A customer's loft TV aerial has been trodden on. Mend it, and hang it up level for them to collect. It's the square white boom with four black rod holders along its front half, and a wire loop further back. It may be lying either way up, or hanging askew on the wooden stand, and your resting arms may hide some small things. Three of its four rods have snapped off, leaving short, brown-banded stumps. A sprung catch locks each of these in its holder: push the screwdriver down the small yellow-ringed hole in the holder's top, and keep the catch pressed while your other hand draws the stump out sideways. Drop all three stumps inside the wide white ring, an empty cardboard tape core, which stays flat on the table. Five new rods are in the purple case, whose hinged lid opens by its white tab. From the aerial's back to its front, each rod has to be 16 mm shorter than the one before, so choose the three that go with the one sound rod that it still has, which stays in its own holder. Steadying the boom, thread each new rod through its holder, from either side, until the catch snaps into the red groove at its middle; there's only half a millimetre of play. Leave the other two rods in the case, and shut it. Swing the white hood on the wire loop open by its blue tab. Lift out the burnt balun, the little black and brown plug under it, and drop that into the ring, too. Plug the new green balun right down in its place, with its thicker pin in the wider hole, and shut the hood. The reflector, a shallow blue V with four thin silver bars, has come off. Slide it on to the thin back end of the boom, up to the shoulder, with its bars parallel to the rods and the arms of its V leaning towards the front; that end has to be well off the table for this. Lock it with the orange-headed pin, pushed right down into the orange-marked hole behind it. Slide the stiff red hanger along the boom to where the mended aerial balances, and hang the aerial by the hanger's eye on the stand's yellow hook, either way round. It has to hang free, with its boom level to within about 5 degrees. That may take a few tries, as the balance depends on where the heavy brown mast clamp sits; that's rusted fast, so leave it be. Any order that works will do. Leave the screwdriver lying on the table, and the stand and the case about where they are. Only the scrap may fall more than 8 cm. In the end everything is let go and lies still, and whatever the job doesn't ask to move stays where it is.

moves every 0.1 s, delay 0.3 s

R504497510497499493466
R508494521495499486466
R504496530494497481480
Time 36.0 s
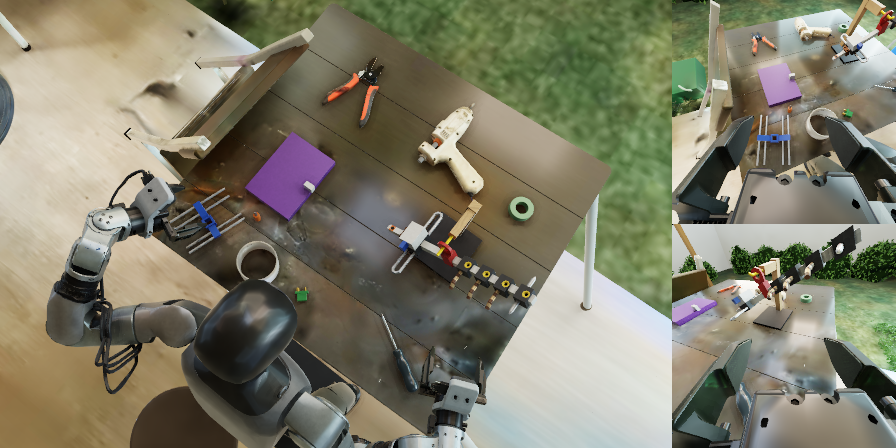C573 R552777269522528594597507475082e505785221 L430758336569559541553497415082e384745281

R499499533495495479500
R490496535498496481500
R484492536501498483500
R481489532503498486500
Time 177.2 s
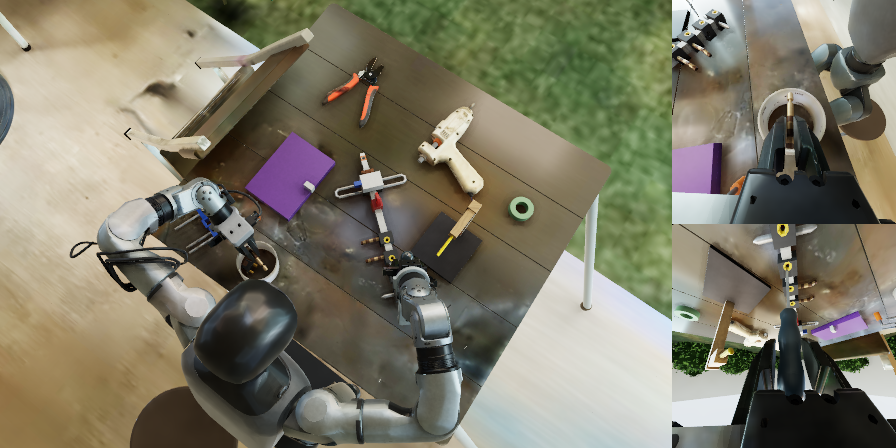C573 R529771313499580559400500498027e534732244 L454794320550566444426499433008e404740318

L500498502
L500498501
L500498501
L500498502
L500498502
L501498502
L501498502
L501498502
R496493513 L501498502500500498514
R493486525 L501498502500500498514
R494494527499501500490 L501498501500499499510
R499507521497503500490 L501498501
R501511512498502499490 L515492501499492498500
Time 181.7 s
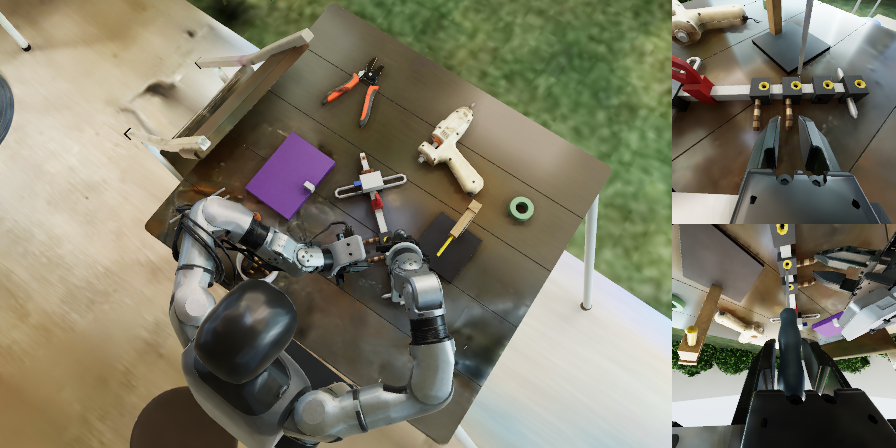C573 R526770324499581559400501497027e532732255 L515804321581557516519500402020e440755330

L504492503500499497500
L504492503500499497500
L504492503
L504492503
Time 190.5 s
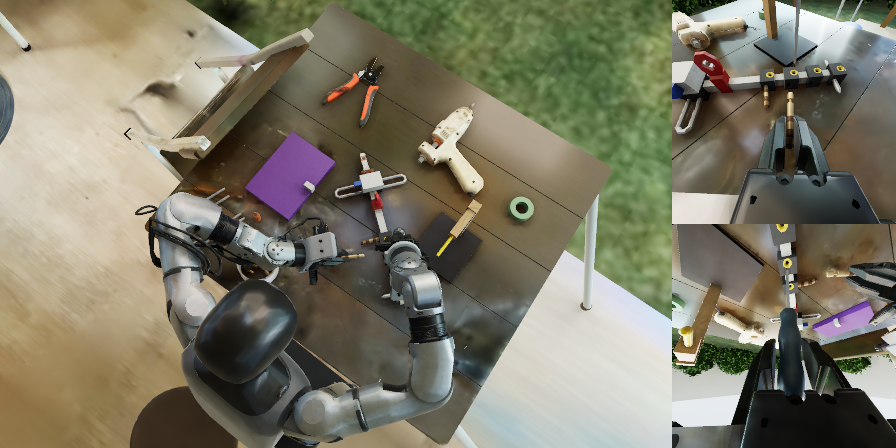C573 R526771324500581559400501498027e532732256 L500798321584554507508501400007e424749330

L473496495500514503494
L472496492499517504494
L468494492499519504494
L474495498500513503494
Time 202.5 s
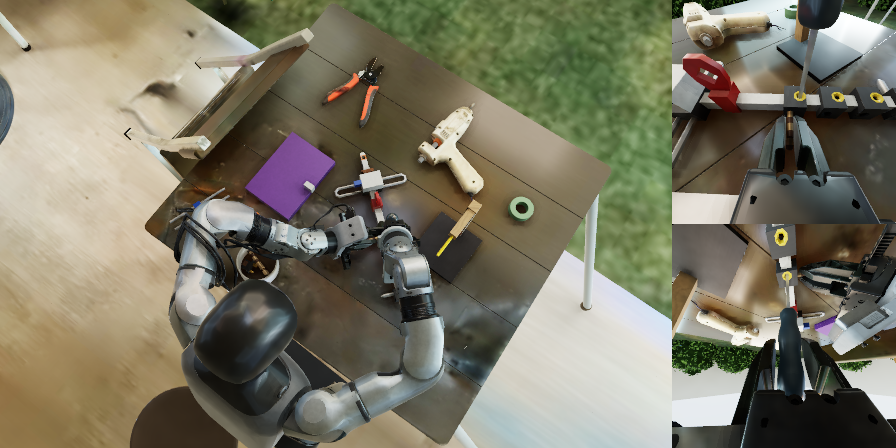C573 R523778334499579561400500498027e530737264 L517806333583552520524500403007e439757330

R499511495496500500490 L485501494
R499511495496500500490 L485501494
R499503498498500500490 L490500496
R499496499499500500490 L496500498
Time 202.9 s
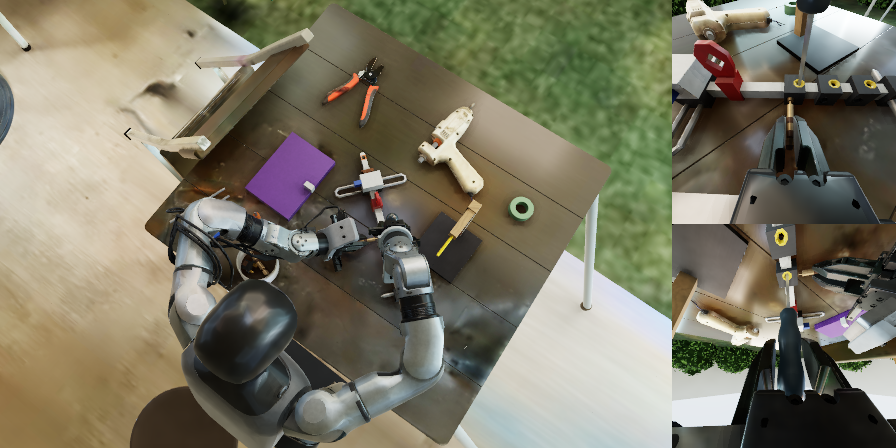C573 R523778334499579561400500498027e530736264 L512806332583552520523500403007e436757330

R499492501500500500490
R499493501
R500492501
R499489501
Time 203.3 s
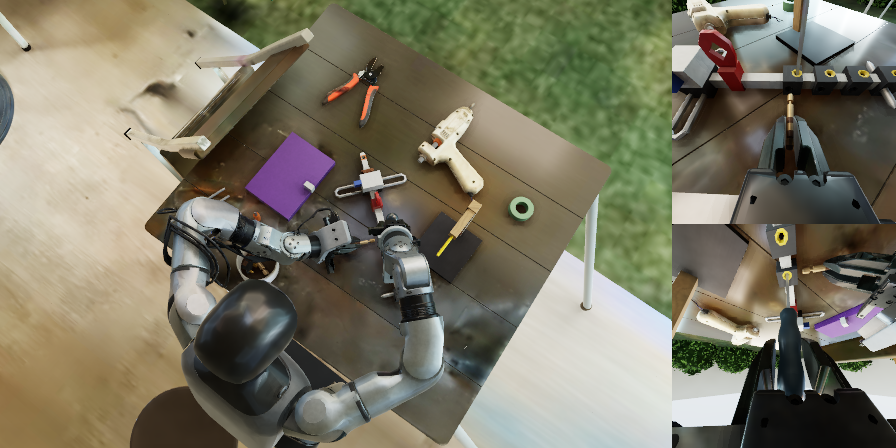C573 R523777334500580561400501498027e530736264 L509806331583552519523500403007e433756330

R499488501
R499489501
R499489501
R499488501
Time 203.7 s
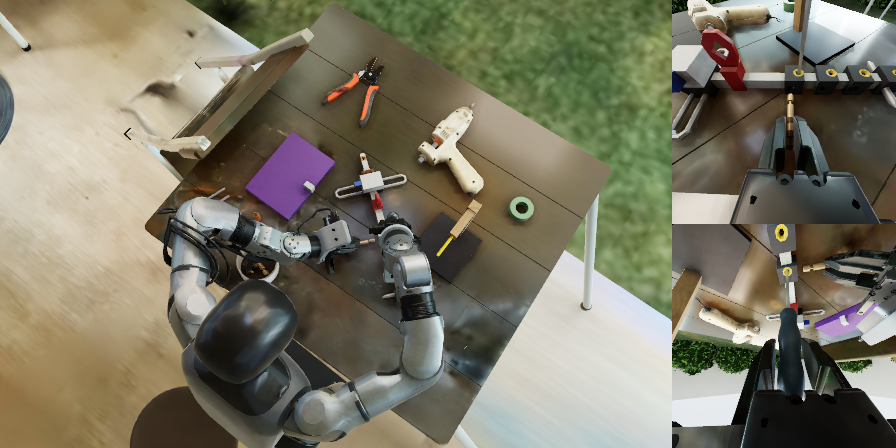C573 R523775334500580560400501498027e529735264 L509806331583552520523500403007e433756330

R499490501
R499493501
R499496501
R498496501
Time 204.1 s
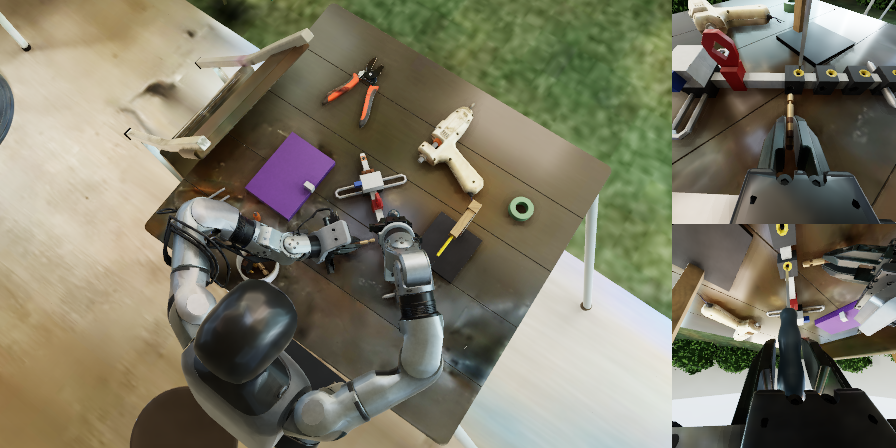C573 R523772334500580560400502498027e529733264 L509806331583552520523500403007e433756330

R498496501
R499496501
R499496501
R499496501
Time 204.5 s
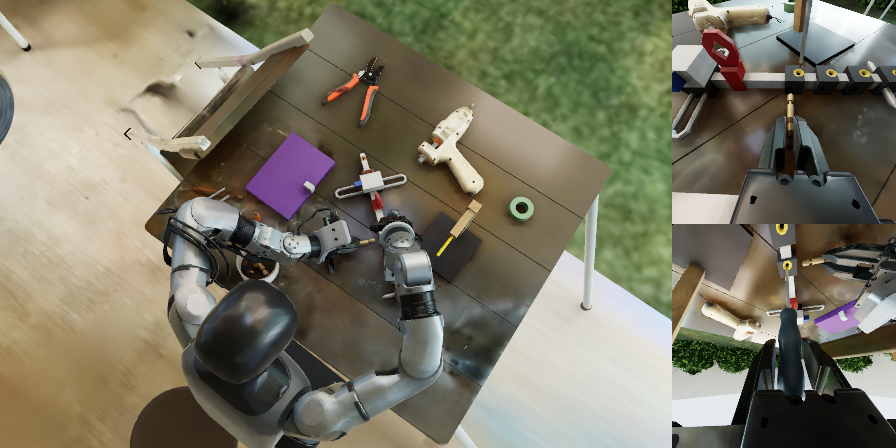C573 R523772334500580560400501498027e529733264 L509806331583552520523500403007e433756330

R499497501
R499497501
R499496501
R499497501
R499497501
R499497501
R499497501 L498490500
R499497502 L497480500
R499497501 L487476497499507500494
R499497501 L477479495499513500494
R499498495500505505490 L468484492499518502494
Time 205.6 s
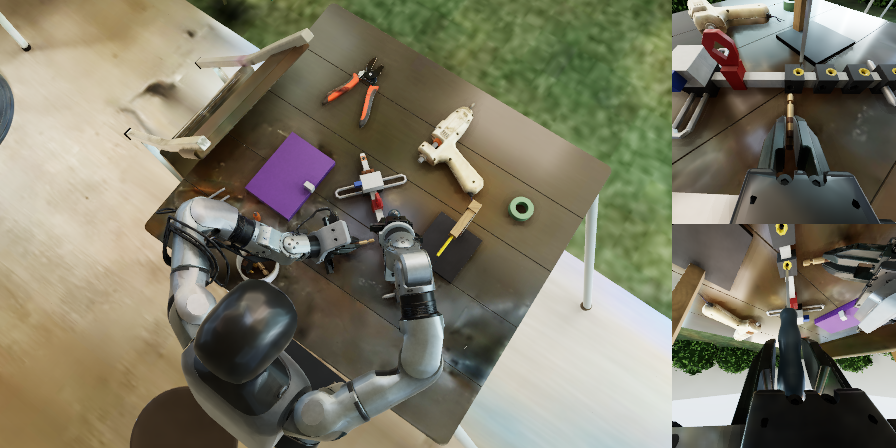C573 R523772334500580560400501499027e529733264 L508805330583553520523501403007e432755330

R500498488498511511490 L467487487500522503494
R499500483497514516490 L465489487500523503494
R496502482497514517490 L464491486500523503494
R496503483498514517490 L463492486500522503494
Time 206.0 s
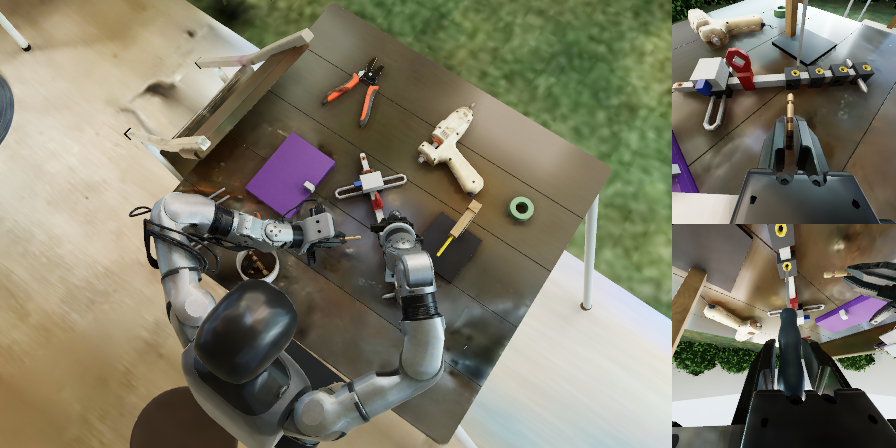C573 R524772333500580560400498503027e529733263 L499798331584554508509500400007e422748329

R495503484498514517490 L463492486500522503494
R496503484498515518490 L463493486500522503494
R496504484498515518490 L463492488500522503494
R496504484498515518490 L464493490501521503494
